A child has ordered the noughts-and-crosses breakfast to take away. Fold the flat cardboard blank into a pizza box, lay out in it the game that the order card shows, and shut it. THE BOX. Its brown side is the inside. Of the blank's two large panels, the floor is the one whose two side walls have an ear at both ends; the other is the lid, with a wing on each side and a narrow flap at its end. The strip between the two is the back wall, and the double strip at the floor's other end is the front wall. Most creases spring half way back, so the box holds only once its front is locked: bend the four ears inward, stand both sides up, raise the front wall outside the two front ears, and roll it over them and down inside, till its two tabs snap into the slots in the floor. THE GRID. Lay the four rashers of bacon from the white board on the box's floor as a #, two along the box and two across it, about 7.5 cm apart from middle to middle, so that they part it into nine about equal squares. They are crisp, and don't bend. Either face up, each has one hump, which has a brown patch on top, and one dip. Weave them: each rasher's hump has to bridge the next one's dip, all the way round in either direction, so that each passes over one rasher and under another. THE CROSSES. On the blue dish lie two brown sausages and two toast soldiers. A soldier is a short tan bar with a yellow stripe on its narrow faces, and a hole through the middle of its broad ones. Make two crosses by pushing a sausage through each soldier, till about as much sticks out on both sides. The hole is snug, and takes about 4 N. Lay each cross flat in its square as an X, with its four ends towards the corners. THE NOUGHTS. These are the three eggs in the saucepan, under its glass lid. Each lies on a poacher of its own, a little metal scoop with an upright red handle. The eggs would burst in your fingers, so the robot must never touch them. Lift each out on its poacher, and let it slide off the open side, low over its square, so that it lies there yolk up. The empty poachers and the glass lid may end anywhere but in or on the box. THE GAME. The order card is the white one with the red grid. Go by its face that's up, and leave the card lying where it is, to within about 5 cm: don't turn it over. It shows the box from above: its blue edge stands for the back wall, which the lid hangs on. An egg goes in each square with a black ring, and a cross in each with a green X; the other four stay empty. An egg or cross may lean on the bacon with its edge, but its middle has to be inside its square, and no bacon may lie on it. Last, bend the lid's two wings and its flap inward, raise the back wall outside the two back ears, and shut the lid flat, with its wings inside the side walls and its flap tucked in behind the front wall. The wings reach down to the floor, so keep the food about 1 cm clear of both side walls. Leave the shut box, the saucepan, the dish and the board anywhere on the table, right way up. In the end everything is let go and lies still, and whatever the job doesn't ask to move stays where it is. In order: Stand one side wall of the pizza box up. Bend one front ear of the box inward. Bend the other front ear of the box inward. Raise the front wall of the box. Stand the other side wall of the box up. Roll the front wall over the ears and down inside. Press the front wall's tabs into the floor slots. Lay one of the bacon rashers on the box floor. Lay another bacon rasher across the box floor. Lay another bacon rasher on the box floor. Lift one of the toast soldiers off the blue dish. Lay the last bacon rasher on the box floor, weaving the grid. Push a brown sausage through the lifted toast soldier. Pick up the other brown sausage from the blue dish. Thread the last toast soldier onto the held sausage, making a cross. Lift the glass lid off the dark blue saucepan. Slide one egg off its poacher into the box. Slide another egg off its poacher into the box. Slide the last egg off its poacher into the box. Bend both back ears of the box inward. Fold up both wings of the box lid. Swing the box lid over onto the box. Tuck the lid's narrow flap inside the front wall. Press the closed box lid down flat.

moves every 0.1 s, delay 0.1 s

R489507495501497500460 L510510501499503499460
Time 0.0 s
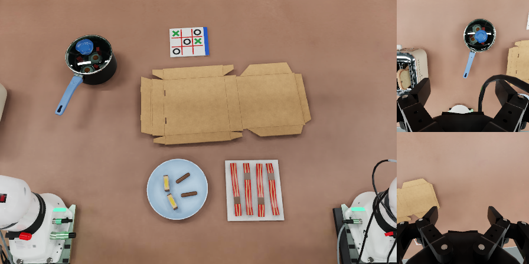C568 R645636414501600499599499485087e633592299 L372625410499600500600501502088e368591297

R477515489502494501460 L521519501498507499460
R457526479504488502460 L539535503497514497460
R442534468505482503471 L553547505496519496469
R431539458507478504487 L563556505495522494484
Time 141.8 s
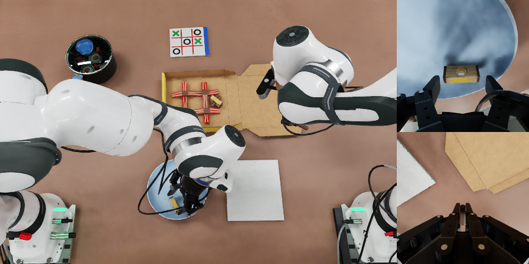C568 R568724346526595484552500586012e618591284 L473752287453581465549492413065e421612300

L498509502
L498506503
L499504503
L499502503
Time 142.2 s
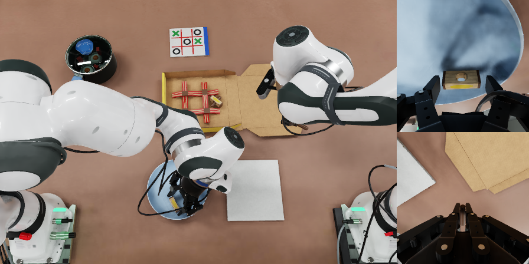C568 R568724346526595484552500586012e618591284 L473754287453581465550491414065e422613300

L499502503
L499502503
L499502503
L499502503
L500502502
hold
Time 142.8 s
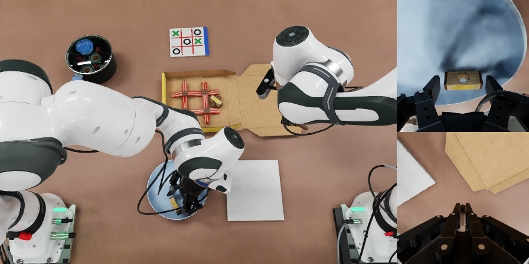C568 R568724346526595484552500586012e618591284 L472755288452581466549492413065e422613300

L501500500500500501460
L501500500500500500460
L500499500500500501460
L499499499500500501460
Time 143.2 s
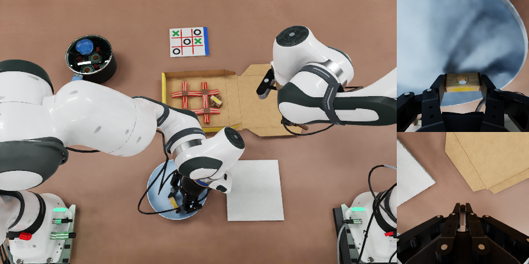C568 R568724346526595484552500586012e618591284 L473755288452581466549492413052e422613301

L499499499500500501460
L499499499500500501460
hold
hold
hold
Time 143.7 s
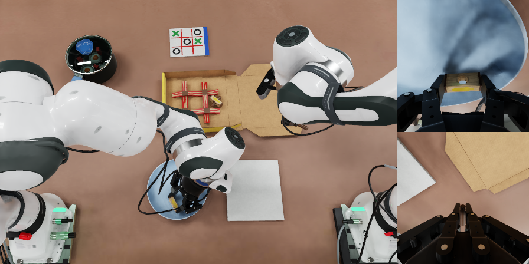C568 R568724346526595484552500586012e618591284 L473755288452581466549492413052e422613301

hold
L500494500
L500488500
L500478500
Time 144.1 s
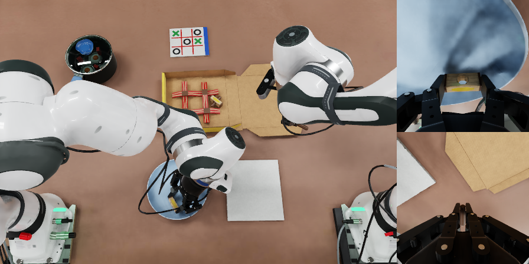C568 R568724346526595484552500586012e618591284 L473755288451580466548492413052e422613301

L500469500
L502460510501496497490
L504453520502493494490
R487500502501490505490 L508453542502486489490
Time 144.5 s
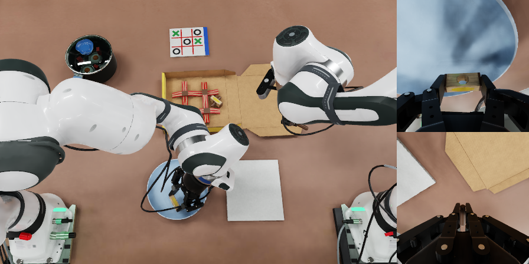C568 R568724346526595484552500586012e618591284 L475748290452581466549492413052e419611301

R473499503502479509490 L510456559501480486490
R459499505504468514490 L511462570500476484490
R451499504506461517490 L512468575499475483490
R449499504508457517490 L513473574498475482490
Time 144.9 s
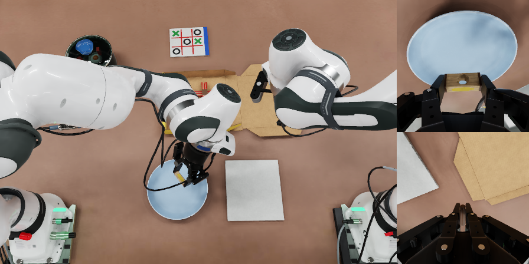C568 R560724347520597491534501594012e618591283 L479738309467586461562489422052e412606303

R450500503509456516490 L517475571497475482490
R452500503511456514490 L521474571497475482490
R453500504513455513490 L524473572496476482490
R453500506515455511490 L526472574496476482490
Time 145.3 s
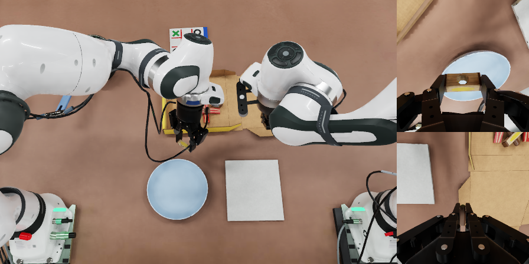C568 R542723349505600506491494599012e617591282 L483731333491589455577477441052e405604309

R453501506516455509490 L528474576495476482490
R452502505518456507490 L530476578494476482490
R451502505519456506490 L531480579493477483490
R451503503520456504490 L531482577492478483490
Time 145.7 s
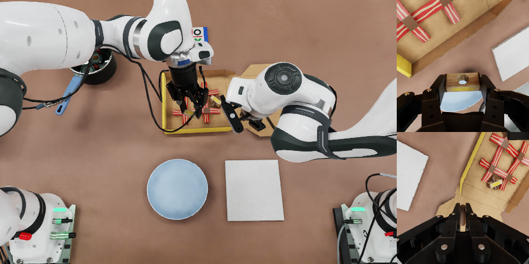C568 R527722351490597523450475583012e615592285 L489723357516586452585463462052e402606316

R453502503519459503490 L531482575491479484490
R465501503513472503490 L524487551493486488490
R465499505513474502490 L520491530495492491490
R474497506510481502490 L516494512497496494490
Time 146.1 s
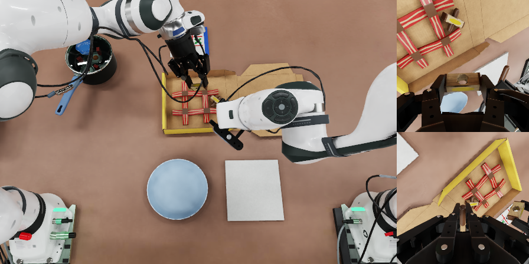C568 R513723351476590536421460547012e612593293 L494719378536580452585451481052e401612325

R467496506514477501490 L517492503498497495490
R461496507519472500490 L514492501498497495490
R453495509523467499490 L512492500498497496490
R460496516518475499490 L509493501498497496490
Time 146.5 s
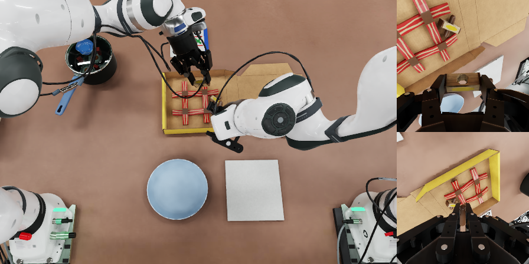C568 R505722354467583544413455520012e610595300 L496719378537579452585450482052e402613327

R468496524511484499490 L509494501498497497490
R480496519505492499490 L509494501498497497490
R489497511502495499490 L508494501499497497490
R495497502502495499490 L506496501499498497490
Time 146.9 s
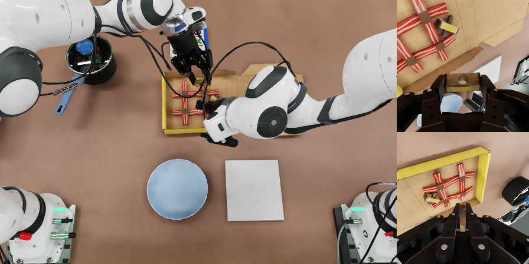C568 R497721360460578549411454502012e607599306 L497718378538579451584449483052e402613327

R498497498501496499490 L504498501
R499496497501496499490 L502499501
R499496497501497499490
R499496497
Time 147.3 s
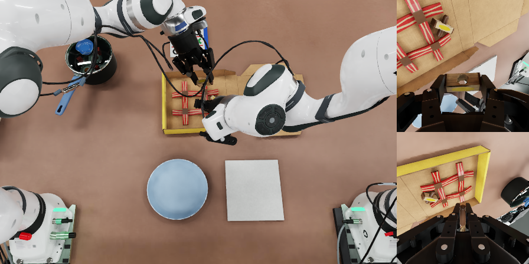C568 R496721361460578549411454499012e606599307 L499717378540577451584447485052e402613327

R500497497
R501497498
R501497499
R502497500
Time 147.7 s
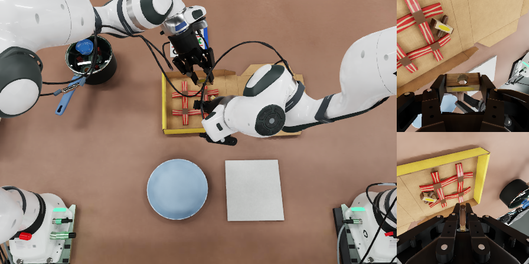C568 R495721360459578548411455498012e606599307 L499717378540577451584447485052e402613327

R502497500
R503497501
R503498501
R503498500
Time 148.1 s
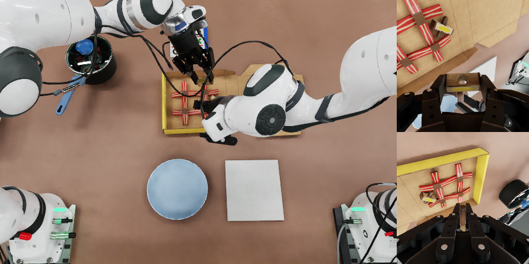C568 R495721360459578548411455497012e606599307 L499717379541577451583447485052e402613327

R502499499
R502500499
R503501499
R503502498
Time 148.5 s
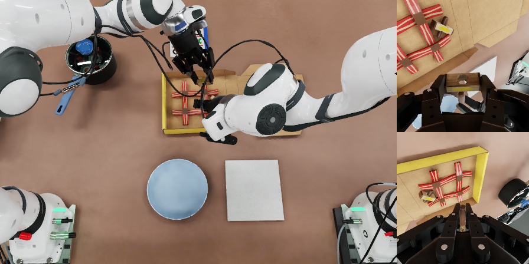C568 R495720360459577548411454497012e606599307 L499717379541577451583447485052e402613327

R503502498
R502501499
hold
hold
hold
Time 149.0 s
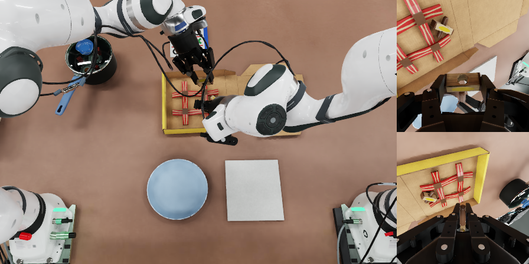C568 R496720360459578548411455498012e606599307 L499717379541577451583447485052e402614327

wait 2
R500499505
R501498510
R501498514
R500497517
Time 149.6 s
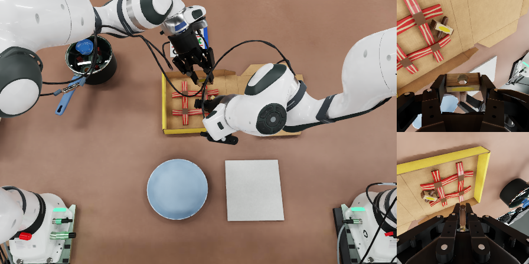C568 R497720361460578548411455498012e607599307 L499717379541577451583447485052e402614327

R498497516
R496497514
R495498510
R494499506
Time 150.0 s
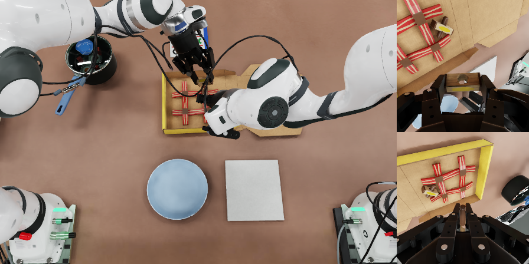C568 R498719365460578549410456498012e607599307 L499717379541577451583447485052e402614327

R494500504
R494500503
R494500503
R494500504
R495501503
R496502503
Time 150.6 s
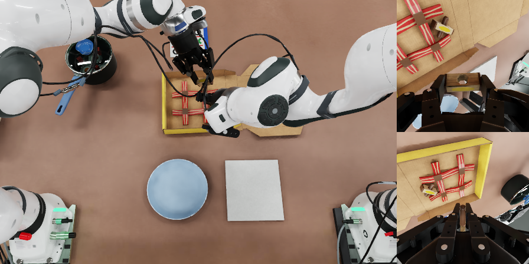C568 R497719365460577549411455498012e607599307 L498717379541577451583447485052e402614327

R497504501
R497504501
R497505500
R497504500
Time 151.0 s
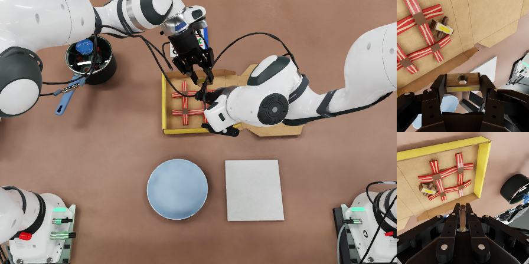C568 R497718366460577549411455498012e607599308 L498717379541577452583447485052e402614327

R498503502
R499501504
R500499506
R501498507
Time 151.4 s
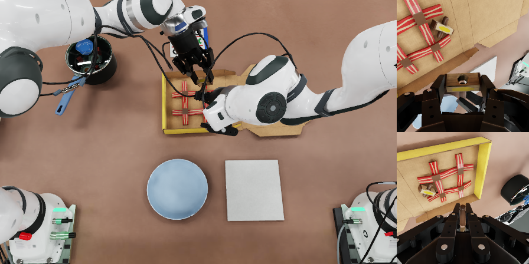C568 R496719367460578548411455498012e607600309 L498717379541577452583447485052e402614327

R501497508
R501497510
R501496511
R501496513
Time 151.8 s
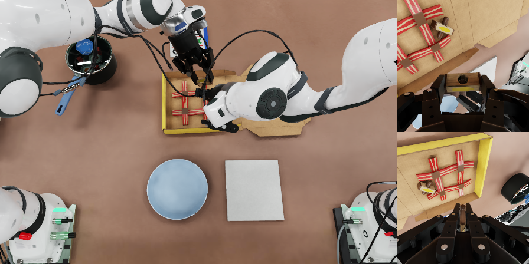C568 R497719369459578548411455498012e607600310 L498717379541577452583447485052e402614327

R500496513
R500495515
R501494516 L500499497
R501494518 L500499496
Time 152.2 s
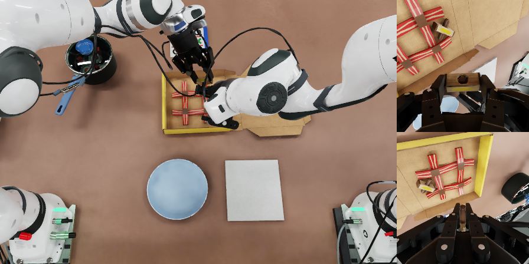C568 R497719371459578547411455498012e607601311 L498717380541578452583447485052e402614327

R502493519 L501499495
R502493520 L501499494
R502493519 L502499493
R503493519503502500490 L502499492
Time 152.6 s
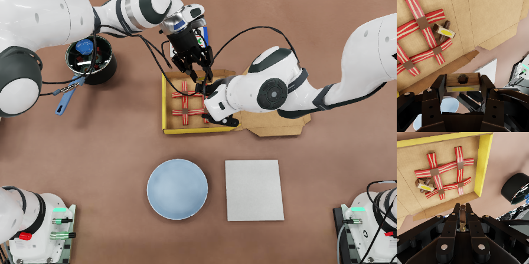C568 R496719372458579546411454498012e607601312 L498717381541578453583447485052e402614327

R503493518503502500490 L502499492
R503493517503502500490 L502499491
R503493517503502500490 L502499491
R503493517503502500490 L502499491
R503493516503502500490 L502499491
R503493516503502500490 L502499491
R503493516503502500490 L502499491
R503493516503502500490 L502499491
R503493516503502500490 L502499491
R503493516503502500490 L502499491
R503493516503502500490 L502499491
R503493516503502500490 L502499491
R503494510503502500490 L502499491
R502495504503502500490 L502499491
R502497497503502500490 L502499491
R502498491503502500490 L502499491
R502499486503502500490 L502498492
R502499482503502500490 L503498494
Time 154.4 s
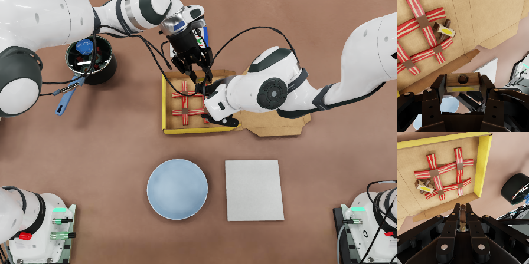C568 R496720371458579545411454498012e607601312 L498718380541578452583447485052e402614327

R503498486504502499490 L504496498
R504497489504501499490 L504495502
R504496492504501499490 L504494504
R504495493504501500490 L504494505
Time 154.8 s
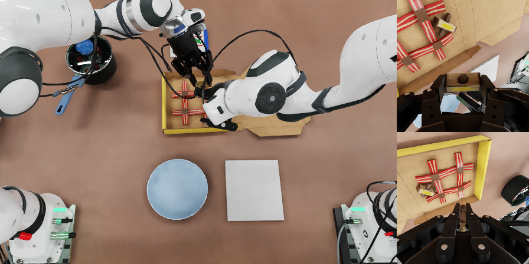C568 R496720369459579545411454499012e607601312 L497719377540577450584447485052e402614327

R504495493504501500490 L504494505
R504495493504501500490 L504494505
R504495493504501500490 L504494505
R504495493504501500490 L504494505
R504495495504501500490 L504494505
R504495496504501500490 L504494505
R504494498504501500490 L504494505
R504494499504501500490 L504494505
R504494501504501500490 L504494505
R504493502504501500490 L504494505
R504493504504501500490 L504494505
R504493505504501500490 L504494505
R500499506504501500490 L503495504
R500499506503501500490 L503496504
R500499506503501500490 L503496503
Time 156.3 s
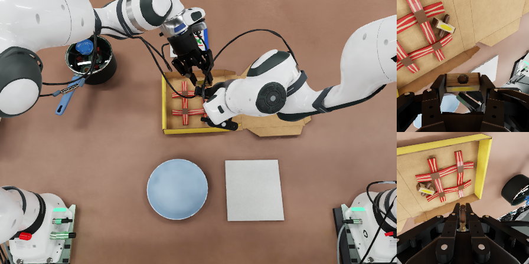C568 R496720370459579546411454499012e607601312 L498718378540577451583447485052e402613327

R500499507503501500490 L502496503
R499499507503501500490 L502496502
R499499507503501500490 L502496502
R499499507503501500490 L502496502
R499499508503501500490 L502496502
R499499508503501500490 L502497501
R499499508503501500490 L502497501
R499499508503500500490 L502497501
R499499509503500500490 L502497501
R499499509503500500490 L502497500
R499499509503500500490 L502497500
R498500508503500500490 L501497500
R498500508503500500490 L501497499
R498500508503500500490 L501497499
R498499508503500500490 L501497499
R498499508503500500490 L501497499
R498499508503500500490 L501497499
R498498508503500500490 L501498499
R498498508503500500490 L501498499
R499499508503500500490 L501498499
R499499509503500500490 L501498499
R499499509503500500490 L501498499
R499500509503500500490 L501498499
R499500509503500500490 L501498499
R499501509503500500490 L501498499
R498501509503500500490 L501498499
R498501509503500500490 L501498499
R497501509503500500490 L501498499
R497501509 L501498499
R496501509 L501498499
R496501509 L501498499
R496501508 L501498499
R495501508 L501498499
R500498508 L501498499
R500498509 L501498498
R500498510 L501498498
R500498511 L501498498
R500498512 L501498498
R500498512 L501498498
R500497513 L501498498
R500497514 L501499497
R500497514 L501499497
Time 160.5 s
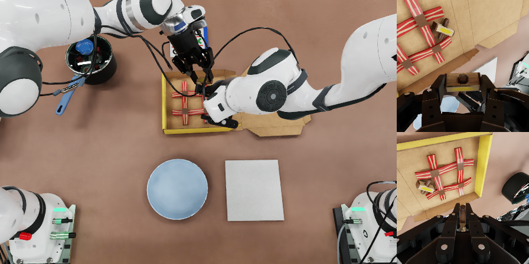C568 R496719371459579546411454499012e607601312 L498717379541578452583447484052e402613327

R500497515 L501499496
R500497516 L500499496
R499497516 L500499495
R499497517 L500500495
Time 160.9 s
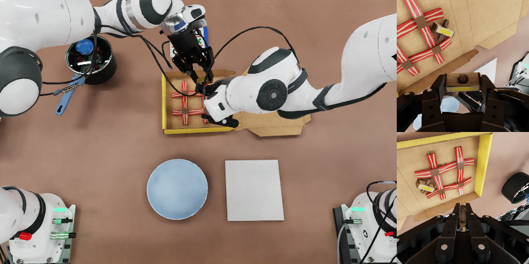C568 R497719372459579546411454498012e607601312 L498717380541578453583446484052e402613327

R499497517 L500500494
R499497517 L500500494
R499497518 L500500493
R499497518 L500501493
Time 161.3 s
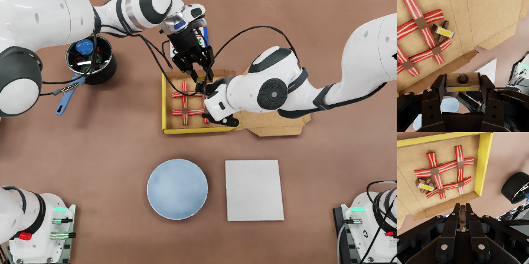C568 R497719372459578546411454498012e607601312 L498717380541578453583446484052e402613327

R499497518 L500501493
R499497519 L500501492
R499497519 L500501492
R499497519 L500501491
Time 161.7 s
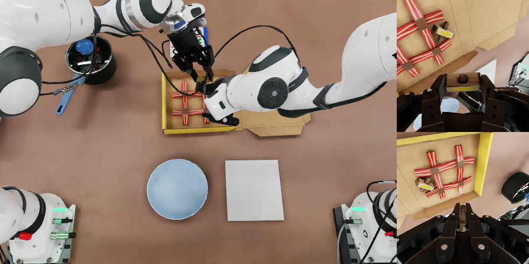C568 R497719373458578546411454498012e607601312 L498717381542578453583446484052e402613327

R499497520 L500501491
R499496520 L500501491
R499496520 L500501490497501501490
R499496520 L500501490497501501490
R500496520 L500501489497501501490
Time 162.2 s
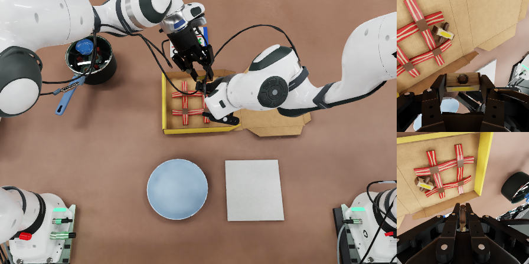C568 R497719373458578546411454497012e607601313 L498717381542578454583446484052e402613327

R500496520502502500490 L500502489497501501490
R500496520502502500490 L500502489497501501490
R500496521502502499490 L500502489497501501490
R500496521503502499490 L500502488497501501490
R500496521503502499490 L500502488497501501490
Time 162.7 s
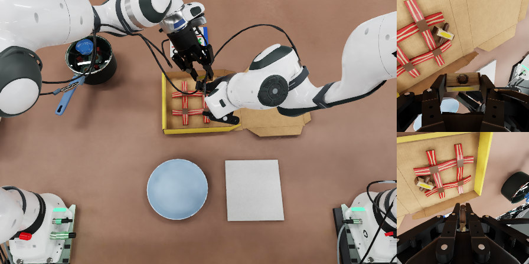C568 R497719373458579545411454497012e607601313 L498717382542578454583446485052e402613327

R500496521503502500490 L500502488497501501490
R500496521503502500490 L500502488497501501490
R500496522503502500490 L500502488497501501490
R500496522503502500490 L500502488497501501490
R500496522503502500490 L500502487497502501490
R500496522503502500490 L500502487497502501490
R500496523503502500490 L500502487497502501490
R500495523503502500490 L500502487497502501490
R500494523503502499490 L500502487497502501490
R500494524503502499490 L500502487497502501490
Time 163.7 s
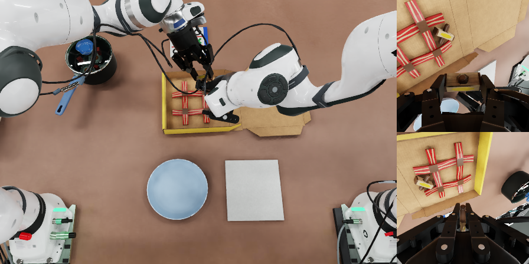C568 R497719374458579546411454498012e607601313 L498717382542578454583446485052e402613327

R500494524503502499490 L500502486497502502490
R500495524503502500490 L500502486497502502490
R500495523503502500490 L500502486497502502490
R500495523503502500490 L500503486497502502490
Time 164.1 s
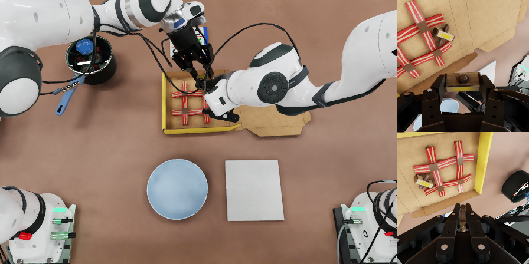C568 R497718375458579546411454498012e607601313 L498716382542578454583446485052e402613327

R500495522503502500490 L500503486497502502490
R500495522503502500490 L500503486497502502490
R500495522503502500490 L500503486497502502490
R500495522503502500490 L500503486497502502490
R500495522503501500490 L500503485497502502490
R500495522503501499490 L500503485497502502490
R500495522503501499490 L500503486497502502490
R500495522503502500490 L500503485497502502490
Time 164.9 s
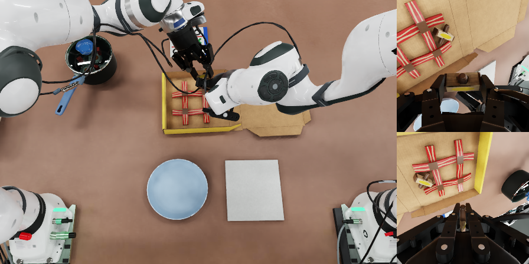C568 R497718376458579545411454497012e607601314 L498716382542578454583446485052e402613327

R499495522503502500490 L500503485497502502490
R499495523503502500490 L500503485497502502490
R499495522503502500490 L500503485497502502490
R499495522503502500490 L500503485497502502490
R499495522503502500490 L500503485497502502490
R500495522503502500490 L500503485497502502490
R501495523503502500490 L500503485497502502490
R502495523503502500490 L500503485497502502490
R502495523503502500490 L500503485497502502490
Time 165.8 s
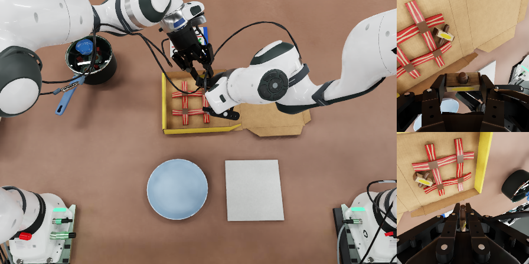C568 R497718376458579545411454497012e608602314 L498716382542578454583446485052e402613327

R502495523503502499490 L500503485497502502490
R502495522503502499490 L500503485497502502490
R501495522503502499490 L500503485497502502490
R501496523503502500490 L500503485497502502490
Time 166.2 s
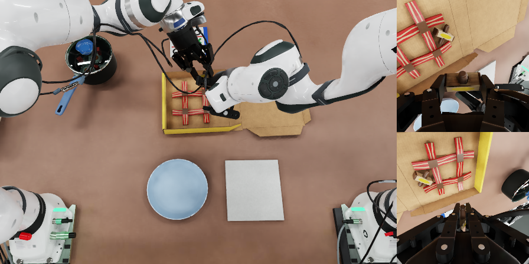C568 R497718377458579545411454497012e608602314 L498716382542578454583446485052e402613327

R501496523503502500490 L500503485497502502490
R501496523503502500490 L500503485497502502490
R501496522503502499490 L500503485497502502490
R501496522503502499490 L500503485497502502490
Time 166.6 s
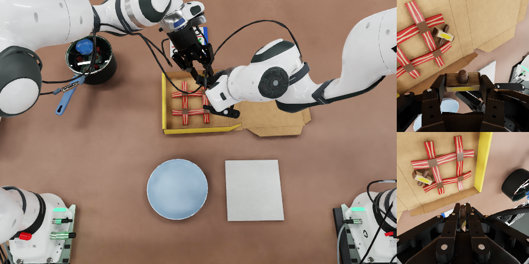C568 R497718378458578545411454497012e608602314 L498716382542578454583446485052e402613327

R501496522503502499490 L500503485497502502490
R501496522503503500490 L500503485497502502490
R501496522503503500490 L500503485497502502490
R501496522503503500490 L500503485497502502490
R502495522503503500490 L500503485497502502490
R503495522503503500490 L500503485497502502490
R503495522503502500490 L500503485497502502490
R504494522503502499490 L500503485496502502490
R504494522503503499490 L500503485496502502490
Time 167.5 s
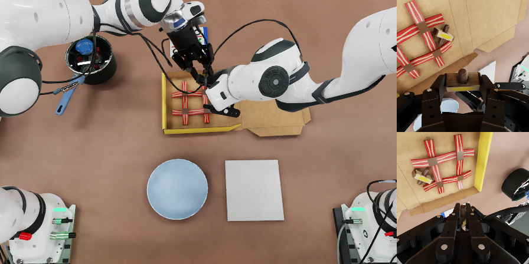C568 R497718378458578545411454497012e608602315 L498716382542578455583446484052e402613327

R503494522503503499490 L500503485496502502490
R503495522503503499490 L500503485496502502490
R504495522503502499490 L500503485496502502490
R504495522503502499490 L500503485496502502490
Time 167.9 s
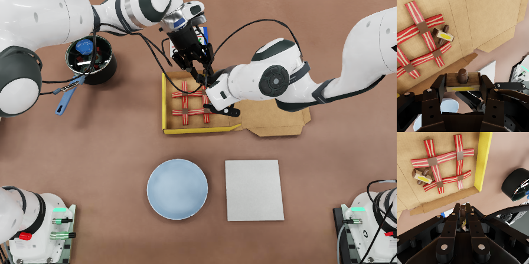C568 R497718378458578545411454497012e608602315 L498716383542578455583446484052e402613327

R504495522503502499490 L500503485496502502490
R504495522503503499490 L499504484496502502490
R504495522503503499490 L499504484496502502490
R504495522503503499490 L499504484496502502490
R504495522503503499490 L499504484496502502490
R504495522503503499490 L499504484496502502490
R504495523503503499490 L499504484496502502490
R504494523503503499490 L499504484496502502490
R504494523503503499490 L499504484496502502490
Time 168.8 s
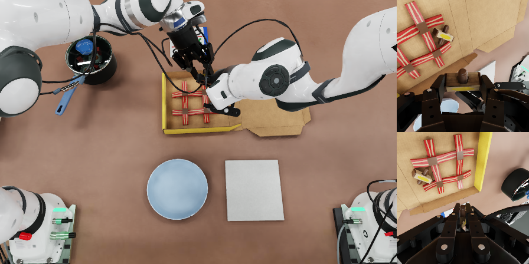C568 R497718379457578545411454497012e608602315 L499716383542578455583446484052e402613327

R504494524503503499490 L499504484496502502490
R504495524503503499490 L499504484496502502490
R504495524503502499490 L499504484496502502490
R504495524503502499490 L499504484496502502490
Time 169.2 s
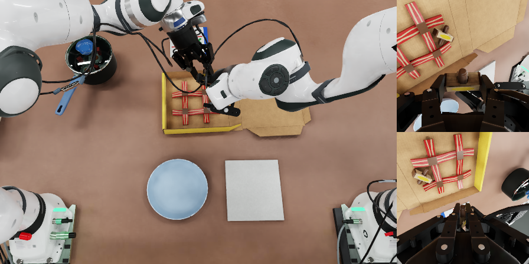C568 R497718379458579545411454497012e608602315 L499716383542578455583446484052e402613327

R504495524503503499490 L499504484496502502490
R504495523503503499490 L499504483496502502490
R504495523503503499490 L499504483496502502490
R504495524503503499490 L499504483496502502490
R504495524503503499490 L499504483496502502490
R504495524503503499490 L499504483496502502490
R504494524503503499490 L499504483496502502490
R504494524503503499490 L499504483496502502490
